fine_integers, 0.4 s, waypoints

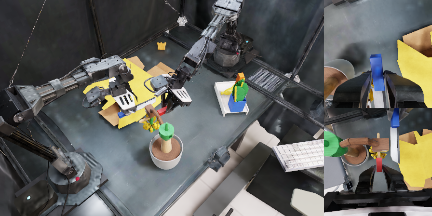R -92 80 174, 13 45 -88, 96 -28 0, 17. L -15 202 199, 0 1 -100, 94 -34 0, 18. Camera -510 512 918, 45 -44 -78, -71 -71 0
-9247,8010,17432,-22363,-16825,-5609,1740,-1462,20182,19861,-25658,-18027,-136,1803

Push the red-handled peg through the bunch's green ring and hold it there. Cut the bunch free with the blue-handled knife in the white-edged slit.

-8927,9147,17621,-22366,-16772,-5629,0,-1463,20160,19885,-25660,-18028,-134,0
